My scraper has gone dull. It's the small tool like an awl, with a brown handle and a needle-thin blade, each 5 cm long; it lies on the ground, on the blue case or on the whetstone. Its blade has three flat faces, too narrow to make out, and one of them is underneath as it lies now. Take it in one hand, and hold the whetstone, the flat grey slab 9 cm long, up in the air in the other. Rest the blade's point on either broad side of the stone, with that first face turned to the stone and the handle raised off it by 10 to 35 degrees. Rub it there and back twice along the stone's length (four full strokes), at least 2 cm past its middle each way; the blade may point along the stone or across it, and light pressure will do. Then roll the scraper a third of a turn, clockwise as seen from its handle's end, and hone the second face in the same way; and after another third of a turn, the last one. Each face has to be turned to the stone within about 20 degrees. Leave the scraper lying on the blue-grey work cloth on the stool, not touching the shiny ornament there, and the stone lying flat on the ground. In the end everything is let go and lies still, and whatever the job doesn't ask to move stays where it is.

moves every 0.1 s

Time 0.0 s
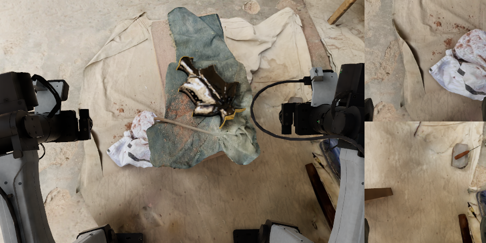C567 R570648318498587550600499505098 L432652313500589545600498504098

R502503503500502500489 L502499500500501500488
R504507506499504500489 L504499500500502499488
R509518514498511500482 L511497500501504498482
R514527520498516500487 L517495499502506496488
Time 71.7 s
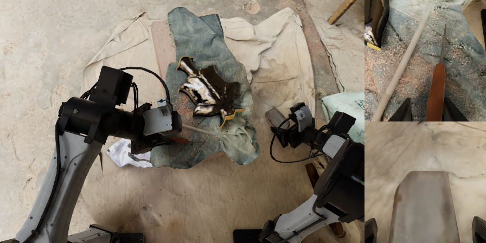C567 R584717343451557566582503557084 L492653307571570509509504400029

R506465490503498500500 L491454488514504483500
R503469490502498501500 L494455485513505483500
R498480493502497502500 L500466484509505486500
R495487496502497502500 L503475486505505489500
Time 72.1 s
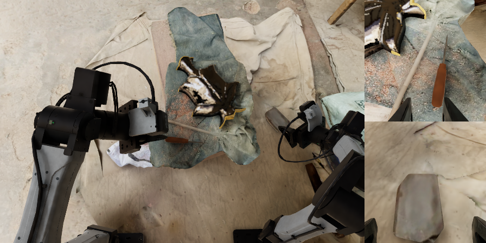C567 R587710340453558566582502557084 L489645307576562517510514402029

R493491499503497502500 L504482487502505491500
R495491502504497502500 L504484488502504492500
R496490503505497501500 L504485489501504492500
R496490503505497501500 L504485489501503493500
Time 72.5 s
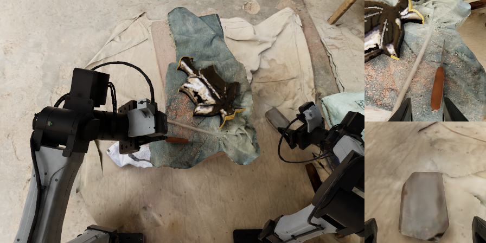C567 R586710339452558566582503558084 L490644306578560516509515402029

R497490504504498501500 L503487490501503494500
R498492503504499501500 L502489491501502495500
R499494503 L501493494500502497500
R500497501 L501497497
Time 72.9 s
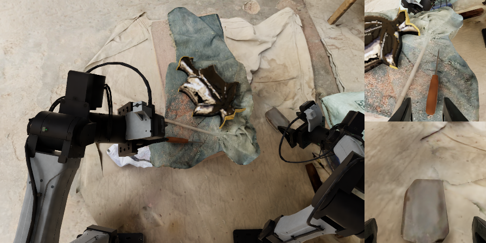C567 R585708340450555567581502559084 L490641304581556516507517402029

hold
L500503500
L500504501
L500504502
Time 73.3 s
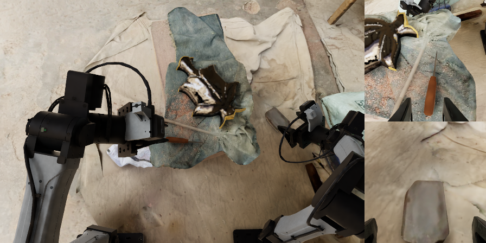C567 R585707340450555567581502559084 L491640303582556515507517402029

L500504502
L500503502
L500503502
L500503501
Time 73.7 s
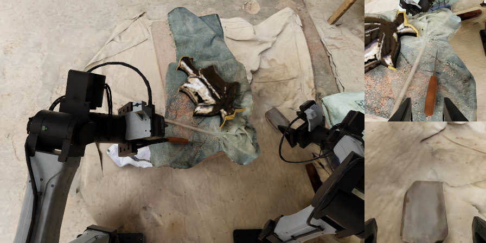C567 R586707340450555567581502559084 L491641304582556515507516401029

hold
R499502499
hold
R499502499
R499502499
R499502499
R499502499
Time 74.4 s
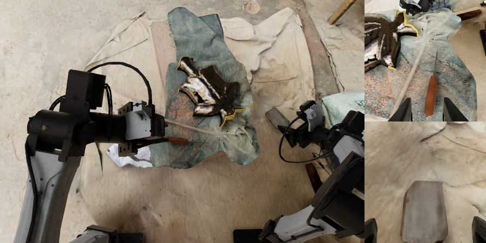C567 R586707340450555567581502559084 L491641304582556515507516401029

hold
hold
hold
hold
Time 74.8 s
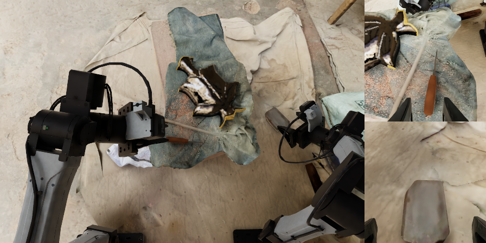C567 R585708340450555567581502559084 L491641304581556514507515401029

hold
hold
hold
hold
